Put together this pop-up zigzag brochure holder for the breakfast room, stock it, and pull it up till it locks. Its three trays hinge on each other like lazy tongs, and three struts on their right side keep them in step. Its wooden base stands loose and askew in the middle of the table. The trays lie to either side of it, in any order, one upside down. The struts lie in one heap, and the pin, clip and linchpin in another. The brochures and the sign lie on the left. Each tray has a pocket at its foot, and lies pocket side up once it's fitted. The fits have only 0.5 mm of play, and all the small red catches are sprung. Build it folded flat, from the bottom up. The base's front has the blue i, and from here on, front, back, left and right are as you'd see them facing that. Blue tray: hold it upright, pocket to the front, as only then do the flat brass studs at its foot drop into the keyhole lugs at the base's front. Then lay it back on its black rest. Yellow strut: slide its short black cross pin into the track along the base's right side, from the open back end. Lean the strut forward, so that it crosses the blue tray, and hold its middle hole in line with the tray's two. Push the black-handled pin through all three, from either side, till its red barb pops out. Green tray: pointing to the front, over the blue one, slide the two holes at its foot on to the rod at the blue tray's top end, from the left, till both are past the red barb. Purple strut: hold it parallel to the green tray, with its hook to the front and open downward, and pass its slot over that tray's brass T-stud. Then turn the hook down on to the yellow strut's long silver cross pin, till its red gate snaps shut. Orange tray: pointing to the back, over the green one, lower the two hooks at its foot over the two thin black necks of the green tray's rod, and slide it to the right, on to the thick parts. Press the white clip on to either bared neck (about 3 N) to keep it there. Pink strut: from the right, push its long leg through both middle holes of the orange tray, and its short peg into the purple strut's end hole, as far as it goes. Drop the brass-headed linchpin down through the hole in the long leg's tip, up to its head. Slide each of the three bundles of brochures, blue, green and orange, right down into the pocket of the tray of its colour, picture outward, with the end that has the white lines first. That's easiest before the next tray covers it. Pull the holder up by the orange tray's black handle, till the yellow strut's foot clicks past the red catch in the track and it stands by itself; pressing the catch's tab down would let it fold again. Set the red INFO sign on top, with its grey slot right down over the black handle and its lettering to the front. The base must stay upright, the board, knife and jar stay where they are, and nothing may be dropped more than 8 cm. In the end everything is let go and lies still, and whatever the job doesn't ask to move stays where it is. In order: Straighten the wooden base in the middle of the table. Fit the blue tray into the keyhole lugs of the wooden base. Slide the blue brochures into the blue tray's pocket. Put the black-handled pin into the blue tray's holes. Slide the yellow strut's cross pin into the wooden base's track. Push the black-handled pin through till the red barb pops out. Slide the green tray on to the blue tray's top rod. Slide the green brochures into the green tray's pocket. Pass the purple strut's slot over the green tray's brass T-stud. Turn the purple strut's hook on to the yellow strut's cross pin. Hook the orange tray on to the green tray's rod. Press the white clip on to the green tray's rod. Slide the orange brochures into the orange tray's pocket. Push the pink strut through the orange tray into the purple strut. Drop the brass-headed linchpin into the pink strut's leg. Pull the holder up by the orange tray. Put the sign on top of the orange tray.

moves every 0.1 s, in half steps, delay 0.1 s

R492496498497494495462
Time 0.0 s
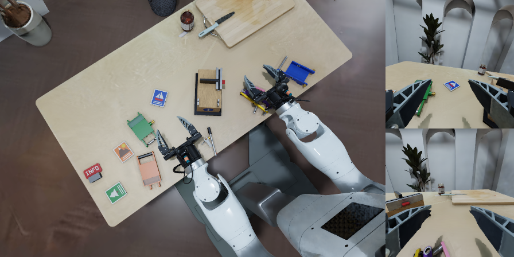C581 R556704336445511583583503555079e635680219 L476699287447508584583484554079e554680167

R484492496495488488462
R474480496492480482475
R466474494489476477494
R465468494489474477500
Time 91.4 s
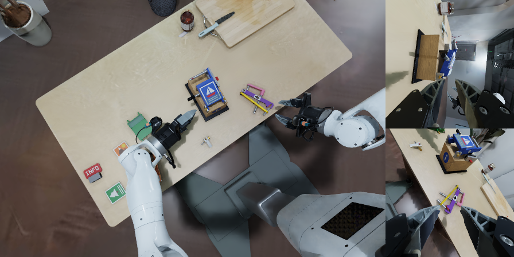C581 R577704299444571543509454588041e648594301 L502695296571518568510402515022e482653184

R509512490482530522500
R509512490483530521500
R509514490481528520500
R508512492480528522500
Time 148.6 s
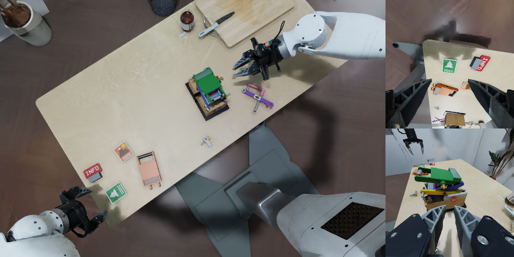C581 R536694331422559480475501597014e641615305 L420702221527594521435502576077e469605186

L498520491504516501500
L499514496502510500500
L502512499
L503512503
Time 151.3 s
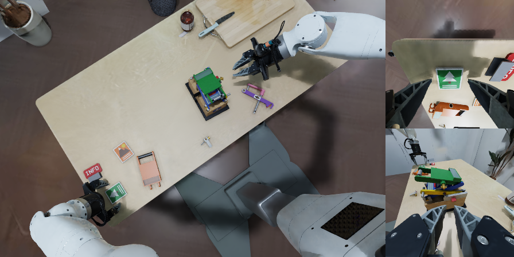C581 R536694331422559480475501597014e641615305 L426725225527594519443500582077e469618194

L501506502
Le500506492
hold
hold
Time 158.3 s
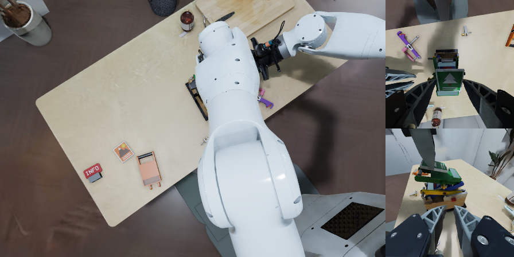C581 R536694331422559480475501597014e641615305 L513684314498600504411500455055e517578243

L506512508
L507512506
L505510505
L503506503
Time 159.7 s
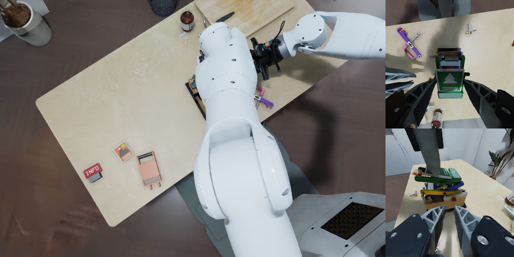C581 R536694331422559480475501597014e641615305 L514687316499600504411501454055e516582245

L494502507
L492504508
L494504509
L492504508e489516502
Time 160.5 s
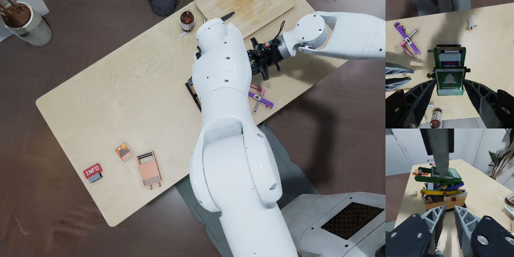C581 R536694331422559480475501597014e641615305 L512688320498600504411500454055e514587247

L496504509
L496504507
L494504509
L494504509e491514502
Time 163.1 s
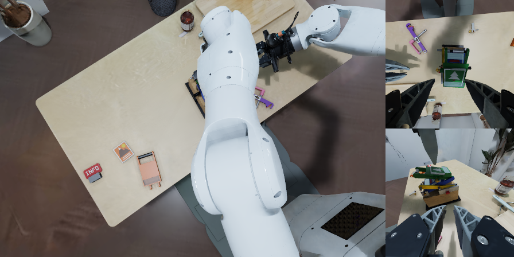C581 R547693340420558484485507599014e647615303 L517678321497600505415500447064e515582245

R556492549490516500500 L572492493505484497500
R557492547490516500500 L572502491504484499500
R549494543494514499500e523512491 L568512490504484501500
R544494537494512499500e518512492 L568524490504484501500
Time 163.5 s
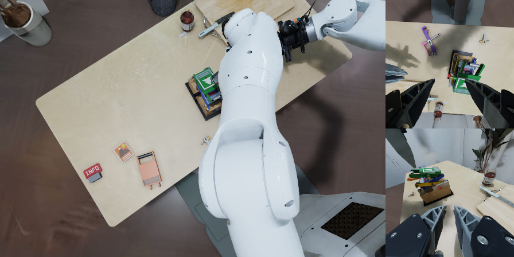C581 R556691348419557488494513599014e651615302 L529678320498600508422503438064e518579244

R537492534494510501500 L566530489502486500500
R532496528494508501500 L563536493502486500500
R527498523496508501500 L560544492504484501500e513524515
R526498521496508501500 L558548489502484499500e506530516
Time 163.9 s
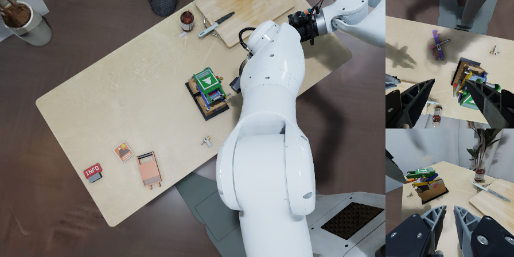C581 R564690354418557491501517598014e653617301 L543685319495599512431505427064e524580247

R516498512 L559552487503484497500
R507500506 L556556491502484499500
L552554490502486500500
L532532495502492500500e499532512
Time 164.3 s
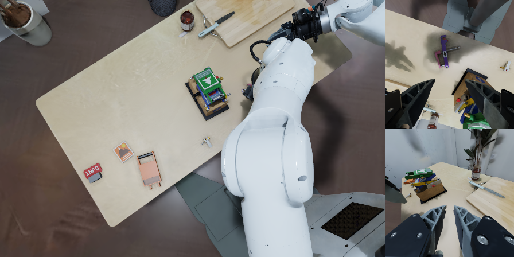C581 R566690355418556492503519598014e654617301 L553695317494599513441507420064e526586250

L523526497502494500500e489532510
L525528498501490496500
L526532496500492498500
L521524499502492500500
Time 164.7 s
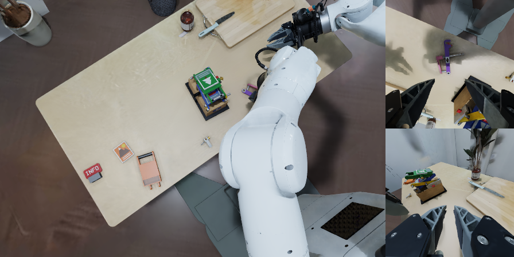C581 R566690356418556492503519598014e654617301 L557700316494599514445508417064e526591252

L515518499
L508516502e486526505
L501516502e481530504
L506518499499496496500
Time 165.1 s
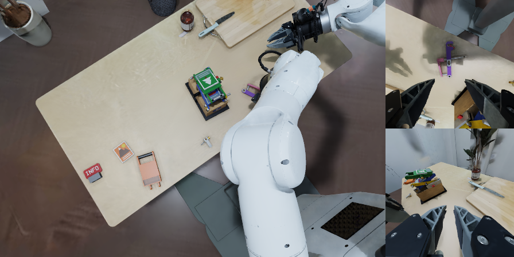C581 R566690356418556492503519598014e654617301 L559704316493599514447508416064e527595253

L504516501
L501514504
L501512504
L500508502e492516500
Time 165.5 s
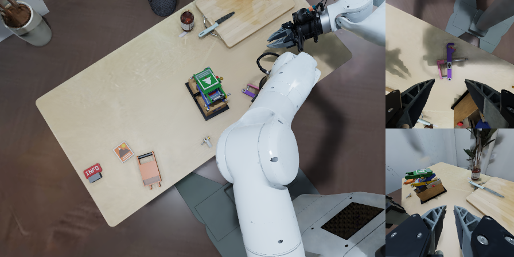C581 R566690356418556492503519598014e654617301 L560706316494599514448509415064e525598253

L500504502e490512500
hold
hold
hold
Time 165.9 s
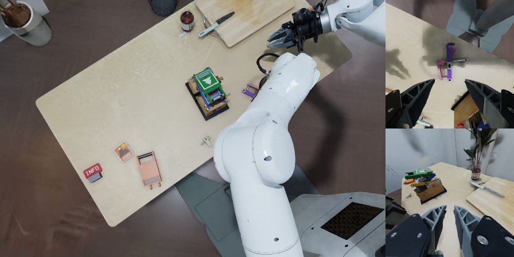C581 R566690356418556492503519598014e654617301 L560707317494599514448509415064e525601254

hold
L497518503501498502473
L496536507501498502473
L497552505500500502485
L495550505
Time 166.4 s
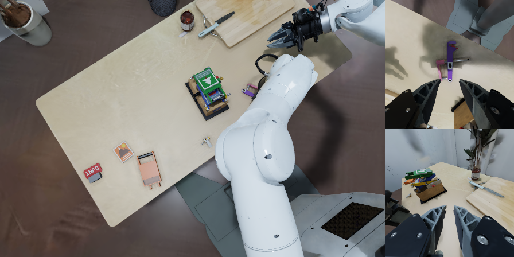C581 R566690356418556492503519598014e654617301 L559712318492599515448509415038e526605254

L497544503e500548502
L497534503e496544501
L502530499
L500522502
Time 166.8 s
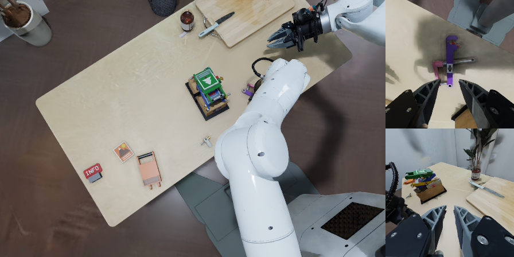C581 R566690356418556492503519598014e654617301 L558719319492599515448508415038e526611255

L500518502
L500518502
L500514500e497524497
L500514502e495526497
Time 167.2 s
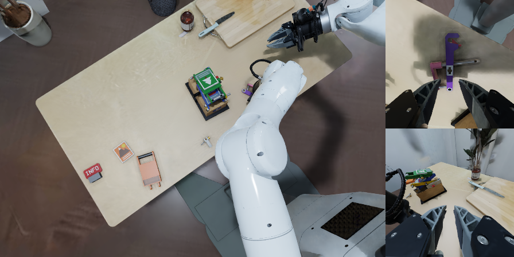C581 R566690356418556492503519598014e654617301 L558722319491599515448508415038e526615255

L504514501
L502514500
L502508500
hold
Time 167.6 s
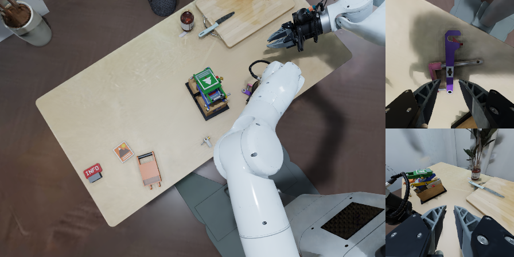C581 R566690356418556492503519598014e654617301 L558724320492599514449508415038e526618255

hold
hold
L500500500500500502462
L500500500500500502462
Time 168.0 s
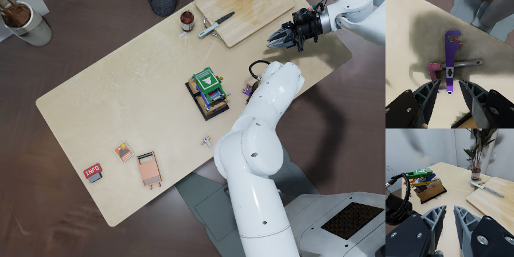C581 R566690356418556492503519598014e654617301 L558724320492599514448508415031e526618255

L500500498500500500476
L499500498500500500486
L499500498500500500486
L500500500500500500486
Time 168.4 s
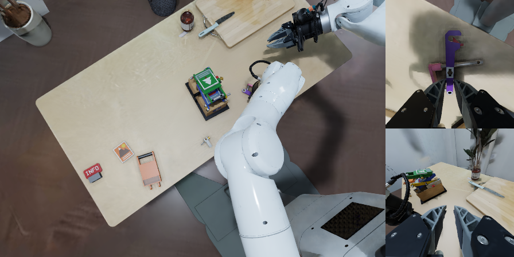C581 R566690356418556492503519598014e654617301 L558724320492599514448508415014e526618255

hold
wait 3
R500500500500500500523 L500476500
R500500500500500500523 L500452500
R500500500500500500514 L492434492509500496490
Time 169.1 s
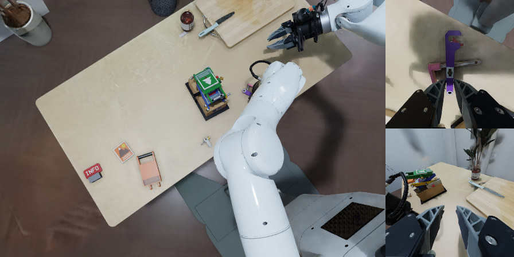C581 R566690356418556492503519598035e654617301 L558721319492599514448508415014e523614254

L482432481516502494490
L474432471516504492490
L473436467516506492490e413450459
L468442461516506492490e413458452
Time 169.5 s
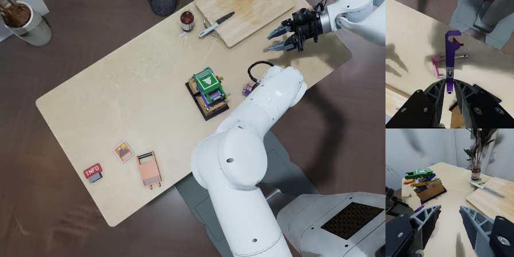C581 R566690356418556492503519598037e654617301 L553708314497597525447520417014e510603249

L471446458517504490490
L467446459517504490490
L465448459517504490490
L462448460517502490490
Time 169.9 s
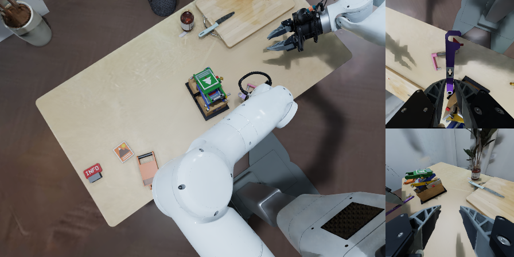C581 R566690356418556492503519598037e654617301 L548699307504594535446531422014e496597239

R496496491496500501500 L460448460517504490490
R494492484489500502500 L459448463517504490490
R490492481485498501500 L457448465517502488490
R487488476481500502500 L456446469517502488490
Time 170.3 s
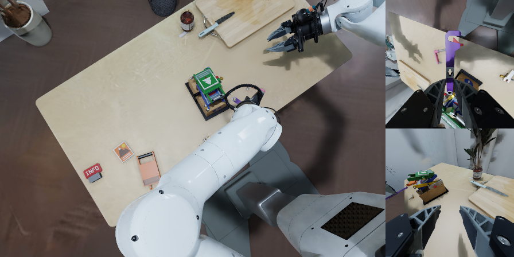C581 R565689353418555488503525597037e654617301 L539688298513587547448546429014e482591221

R482486471477500503500 L454446470517502488490
R484484465476500505500 L455444475517504488490
R483486467476500505500 L454444477517502488490
R484488465474500504500 L451442480517500488490
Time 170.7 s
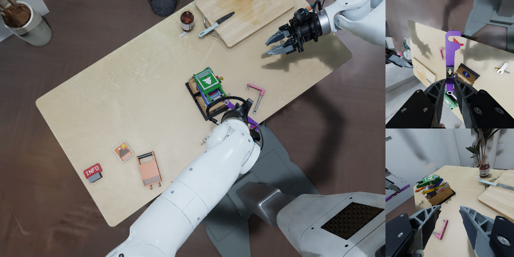C581 R563686348416551481503540592037e653617301 L532679294521581555450557435014e474590203

R483488467475500502500 L451444480518502486490
R484488465475498502500 L450442484520502486490
R482486465474498504500 L448442485518500486490
R483488467474500504500 L450442486518500486490
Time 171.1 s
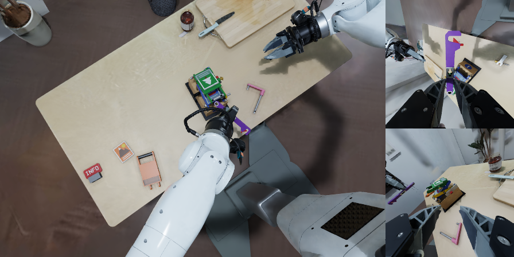C581 R559683340415543471502558581037e652618301 L522667289531570564455570445014e471595180

R485488468475500502500 L449442490520500486490
R484488463475500502500 L447442491520500484490
R482486463474498504500 L444440493520500484490
R482486463474498504500 L442442502520500484490
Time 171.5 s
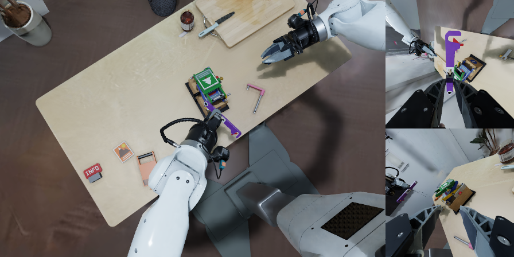C581 R557680334414535464501573569037e651619302 L512656286539557572462581456014e472602165

R482488465472500504500 L440444510520500484490
R484488465475500502500e503516497 L444448511520500486490
R484490463475498502500e503516497 L476486531520498486490
R484486465474500504500 L507522549520500484490
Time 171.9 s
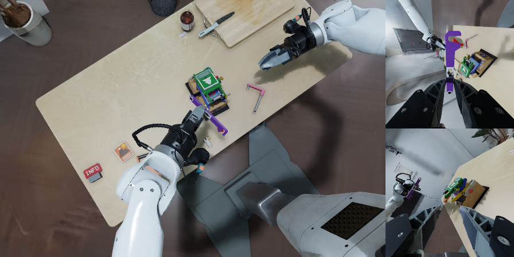C581 R554678328413527459500583556037e651621301 L504647289544544578470590467014e473605160

R486488466474500504500 L524548545514504485490
R484488465475500502500 L525554541514502485490e484508568
R482488465475500502500 L533556543516502483490e485518572
R482488465476498505500 L536556539514502483490
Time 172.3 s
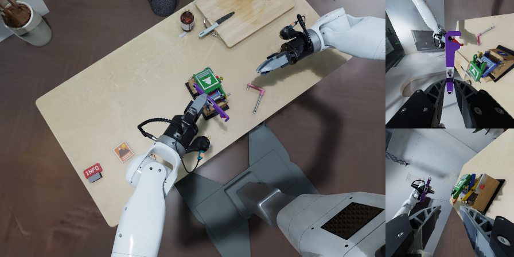C581 R551675322412517455498592539037e651623301 L508653298549527583480596481014e470604172

R481486458470498505500 L536556538514502483490
R477482451464500504500 L536552539516502483490
R471484448462500503500 L531548532513502487490
R472486452464498504500 L524538526511502490490
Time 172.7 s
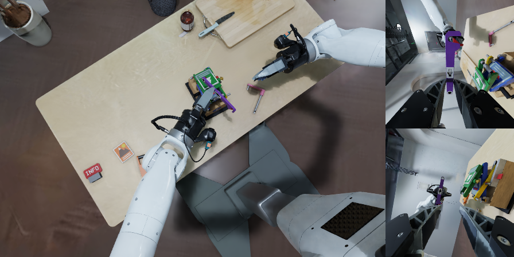C581 R546670313411502454494599514037e651626301 L515664307552509585493600494014e469610188

R483494467477498503500 L513522515505500495490
R482496473483498502500 L505510505
R479494476485500501500
R477496474485498501500 L500496502
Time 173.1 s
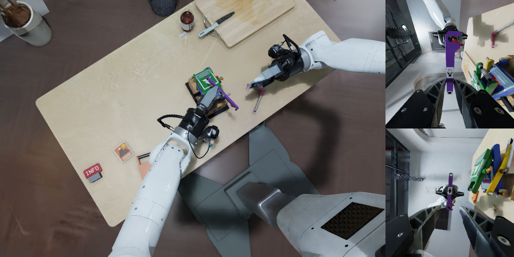C581 R542669308412493454493600499037e650628300 L517667309553506585495600496014e469613193

R487496485491498502500 L500496502
R486500488 L500496502
R486498490
R484498488
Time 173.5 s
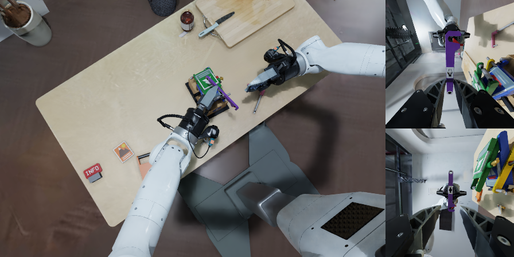C581 R540668306412491454492600495037e649628301 L517667309553506585495600496014e469613193

R484498488
R484498490
R484498490
R489498493e490490506
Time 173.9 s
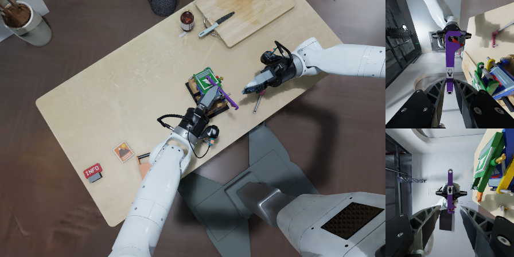C581 R537668304412491454492600495037e648628301 L517667309552506585495600496014e469613193

R495498495e493488504
R499500496
R499500496
hold
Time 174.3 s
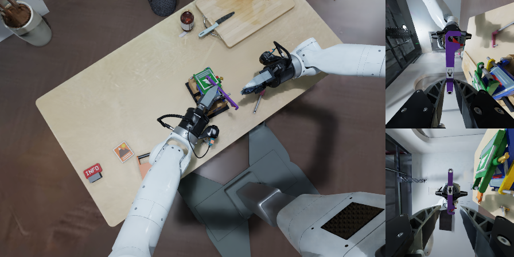C581 R537668304412491454492600495037e647628302 L517667309552506585495600496014e469613193

hold
R486498490
R475496486
R470496480
R471496483
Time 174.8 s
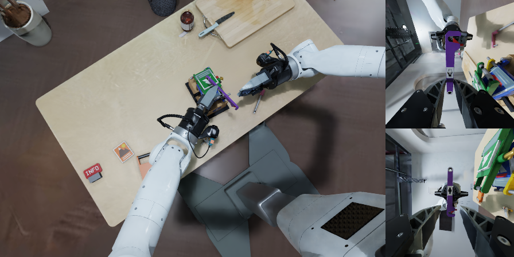C581 R534668302412491454492600495037e645628302 L517667309552506585495600496014e469613193

R473496485
R478496489
R483496492
R485496492
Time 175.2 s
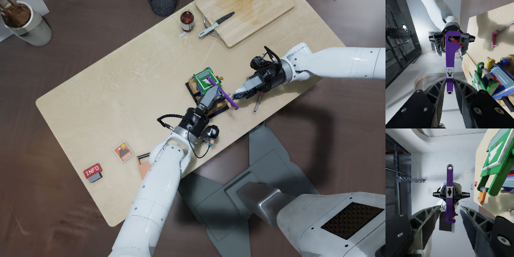C581 R529667299412491454492600495037e643628303 L517667309552506585495600496014e469613193

R485496492
R487496493
R489498493
R487498493
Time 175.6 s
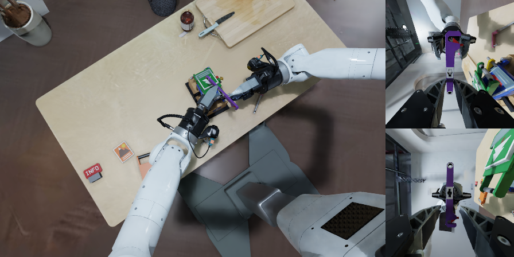C581 R526667298412491454492600495037e642628303 L517667309552506585495600496014e469613193

R491498496
R496498499
hold
hold
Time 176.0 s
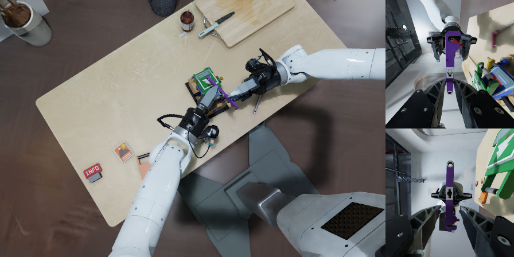C581 R525667297412491453492600495037e641629303 L517667309552506585495600496014e469613193

R500500500500500500463
R500500500500500500463
R500500500500500500477
R500500500500500498487
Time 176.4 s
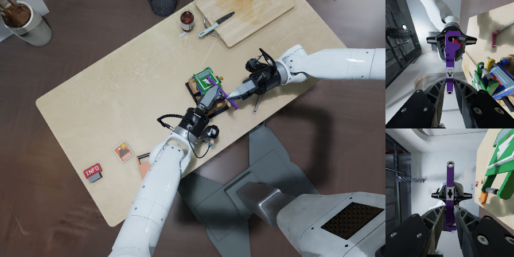C581 R525667297412490453492600495014e641629303 L517667309552506585495600496014e469613193

R500500500500500500487
R500500500500500500487
hold
hold
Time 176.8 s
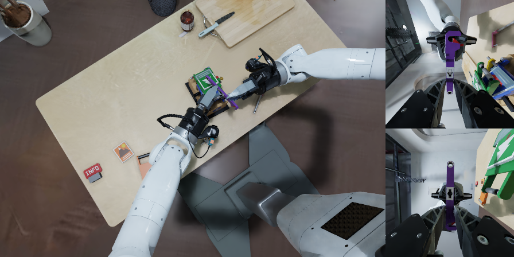C581 R525666297412491453492600495014e641628303 L517666309552506585495600497014e469613193

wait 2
L500500500500500500520
L500500500500500500520
L500500500500500500516
hold
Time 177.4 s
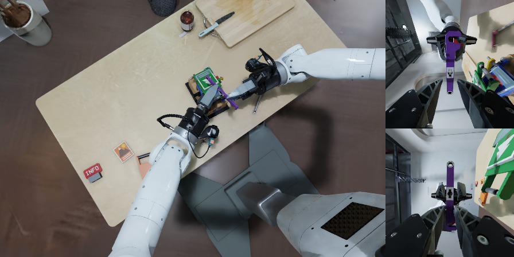C581 R525667297412491453492600495014e641628303 L517666309552506585495600497032e469613193

hold
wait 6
L488498481
L476498461
R507514514497504495490 L455506458488502505500
